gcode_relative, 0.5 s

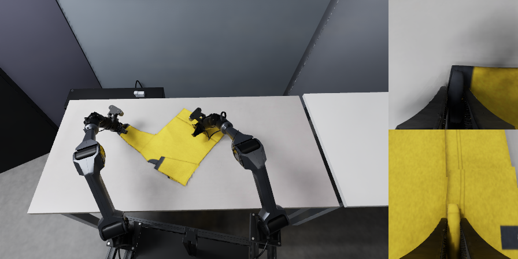R 520 -27 20, 39 47 -79, 77 -64 0, 12. L 533 380 16, 42 -29 -86, -56 -83 1, 13. Camera -136 -2 1013, 54 -1 -84, -3 -100 -1

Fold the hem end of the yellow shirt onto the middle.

T1 G91 G1 X0.0 Y0.0 Z0.0 A0.0 B0.0 C0.0 S0.0
T2 G91 G1 X-10.2 Y-15.7 Z60.7 A17.0 B-7.0 C0.0 S0.0
